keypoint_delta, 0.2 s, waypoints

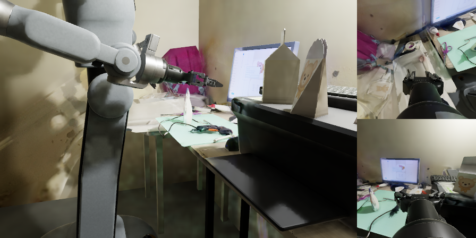R 106 72 818, 87 24 43, 45 -2 -89, 102. L -133 136 1463, 46 88 13, -1 16 -99, 42. Camera 343, 0 22 98, 100 1 0

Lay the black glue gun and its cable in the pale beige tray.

L542497463498497466520499481
